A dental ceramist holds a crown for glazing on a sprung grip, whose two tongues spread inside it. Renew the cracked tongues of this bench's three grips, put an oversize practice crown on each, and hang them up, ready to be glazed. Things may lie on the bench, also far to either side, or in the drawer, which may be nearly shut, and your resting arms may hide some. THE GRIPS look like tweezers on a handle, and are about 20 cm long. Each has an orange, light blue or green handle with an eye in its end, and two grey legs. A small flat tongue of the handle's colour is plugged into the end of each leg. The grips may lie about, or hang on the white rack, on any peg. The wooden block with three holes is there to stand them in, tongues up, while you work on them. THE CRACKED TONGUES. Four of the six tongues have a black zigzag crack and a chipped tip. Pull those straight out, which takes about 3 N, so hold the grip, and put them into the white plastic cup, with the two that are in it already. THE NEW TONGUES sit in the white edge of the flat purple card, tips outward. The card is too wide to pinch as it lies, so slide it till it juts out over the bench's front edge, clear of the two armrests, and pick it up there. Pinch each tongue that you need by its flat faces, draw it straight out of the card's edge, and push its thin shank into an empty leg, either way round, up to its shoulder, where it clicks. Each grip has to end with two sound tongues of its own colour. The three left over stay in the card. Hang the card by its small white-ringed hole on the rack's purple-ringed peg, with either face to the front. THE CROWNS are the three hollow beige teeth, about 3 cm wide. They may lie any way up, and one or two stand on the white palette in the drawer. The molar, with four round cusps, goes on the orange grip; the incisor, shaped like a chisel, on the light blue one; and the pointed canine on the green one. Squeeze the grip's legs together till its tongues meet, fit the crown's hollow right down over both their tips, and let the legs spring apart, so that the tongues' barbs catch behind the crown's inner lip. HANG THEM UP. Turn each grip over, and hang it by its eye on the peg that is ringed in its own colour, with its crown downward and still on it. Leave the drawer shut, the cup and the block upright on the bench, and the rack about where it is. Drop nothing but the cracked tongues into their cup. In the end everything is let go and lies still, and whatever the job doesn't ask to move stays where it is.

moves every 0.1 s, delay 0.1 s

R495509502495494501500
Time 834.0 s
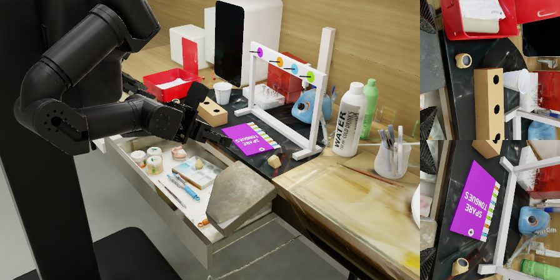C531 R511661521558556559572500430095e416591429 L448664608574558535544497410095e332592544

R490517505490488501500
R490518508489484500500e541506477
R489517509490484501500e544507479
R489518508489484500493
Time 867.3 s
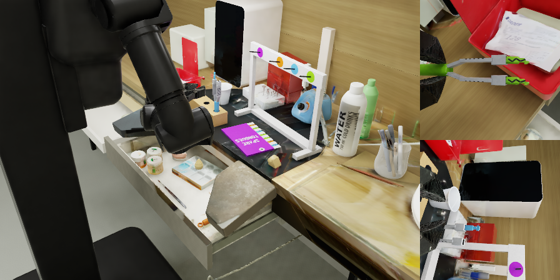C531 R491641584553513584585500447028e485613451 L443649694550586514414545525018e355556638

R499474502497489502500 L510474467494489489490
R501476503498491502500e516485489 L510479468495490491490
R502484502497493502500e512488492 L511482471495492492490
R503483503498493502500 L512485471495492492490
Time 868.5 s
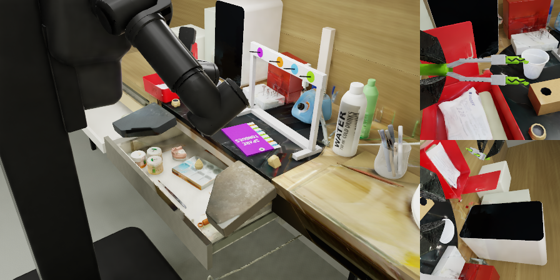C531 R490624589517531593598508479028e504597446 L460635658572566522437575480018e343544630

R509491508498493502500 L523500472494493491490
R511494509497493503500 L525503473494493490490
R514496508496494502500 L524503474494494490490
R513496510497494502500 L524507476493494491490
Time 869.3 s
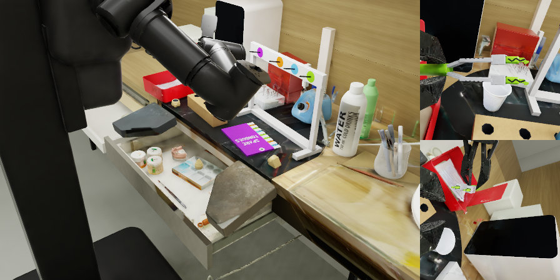C531 R495624596495541591599517498028e513591453 L480641639583549526466583455018e356563637

R515504512497495503500 L525516486494495492490
R512500509499497501500 L516511491496496495490
R509503507498498501500 L514509494497497496490e509521497
R508505507498497502500 L515509498497497495490e508521496
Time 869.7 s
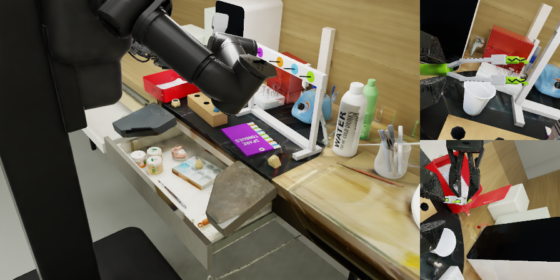C531 R499626600487545588598521504028e515590458 L489647634586543527476582447018e364574638

R508505507498498502500 L514509498497497495490
R507505506498499501500 L511507499497498496490
R504503505499498501500 L510503500498498497490
R504503504499498501500 L508502502499498498490
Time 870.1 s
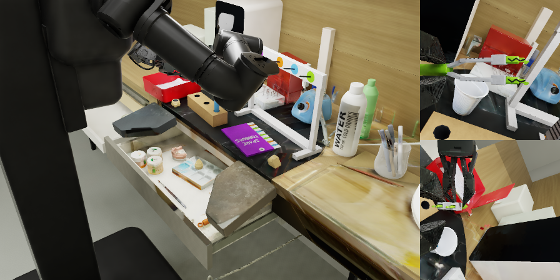C531 R501627602483546587597523506028e516590462 L493651632588540527481580444018e367580637

R505503503 L508501502499498498490
R504502503499499501500 L507501502499498497490
R503503503 L507501501499499497490
R504503503499499501500 L507502501499499498490
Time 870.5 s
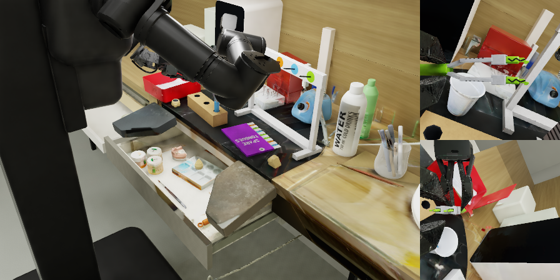C531 R503628603482547586597524507028e517590463 L495652631588538528484580442018e369582636

R502502502 L505500503
R502500501 L503497503
L501496504
L501496504
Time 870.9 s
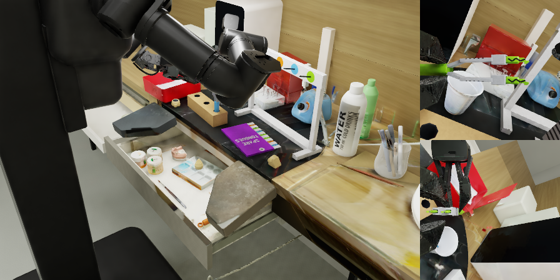C531 R503629603481547586597525508028e517590464 L496653631589537528484580441018e370583636

L501496504
L501497504
L501498503
L501499502
hold
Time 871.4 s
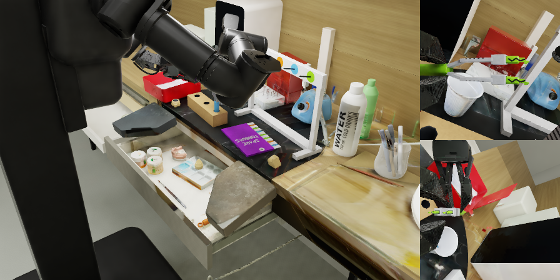C531 R503629604481548586597525508028e517590465 L496652632588537528485580442018e370583636

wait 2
R500506506
R499510511500501500500
R496509512
R496506510500500500485
R498505508500500500485
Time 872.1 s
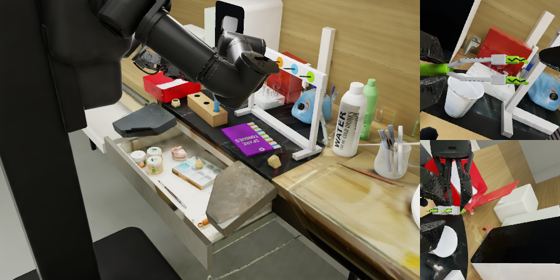C531 R502632607482548586597525507026e517592468 L496652632588537528485580442018e370583636

R498504508500500500488
R498504507500500500495
R498503507
R499503507
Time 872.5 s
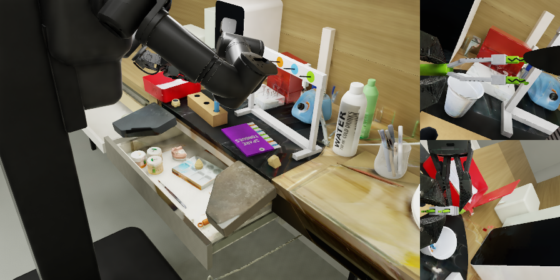C531 R502634610482548586597525507014e516593470 L496652632588537528485580442018e370583636

R499503506
R499501504501500500495
R499500502501500500495
hold
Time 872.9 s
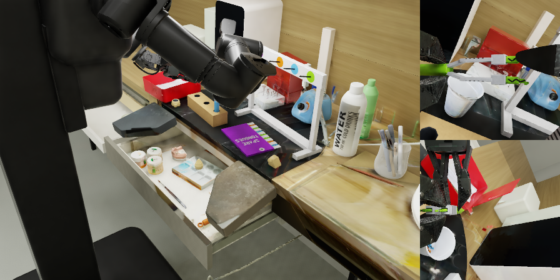C531 R502634611482548586597524507009e516594472 L496652632588537528485580442018e370583636

hold
hold
hold
hold
R500500500500500500493
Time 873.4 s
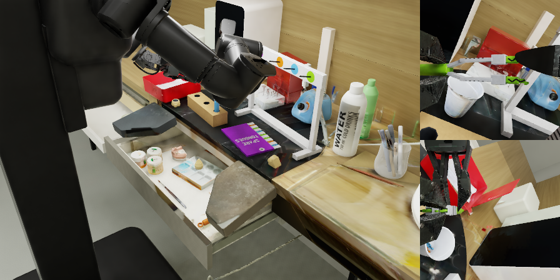C531 R501635611482548586597524507007e516594472 L496652632588537528485580442018e370583636

R500500500500500500493
hold
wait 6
R501497496
R502494492
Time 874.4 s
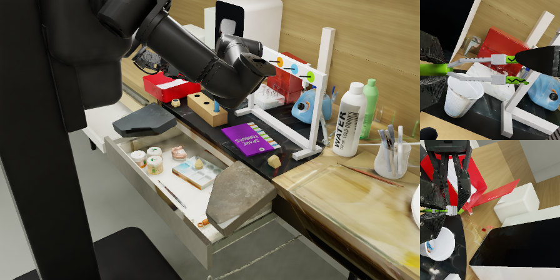C531 R501634611482548586597524507004e516593471 L496652632589537528485580442018e370583636

R503490486
R504488483
R505488485
R505489489499501500497
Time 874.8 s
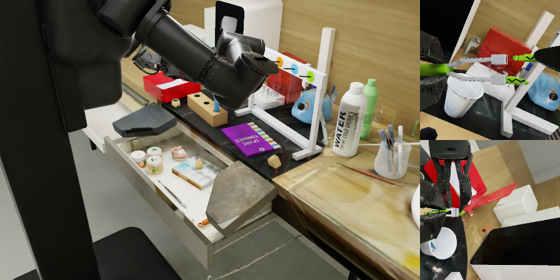C531 R502630606481547586597525507004e517591467 L496652632589537528485580442018e370583636

R502484498497502502497
R502477507497502503497
R503471517497502502497
R505473521495502501497
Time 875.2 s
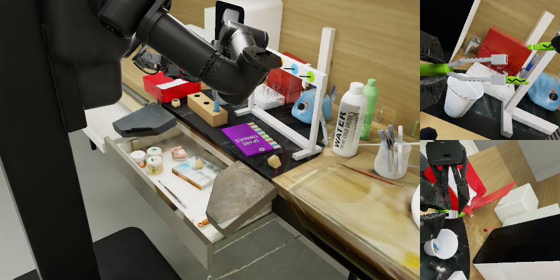C531 R503624607482553583595530502004e519588472 L496652632589537528485580442018e370583636

R506479523496501500497
R508485522497501498497
R511498520496500496497
R512505521496498495497
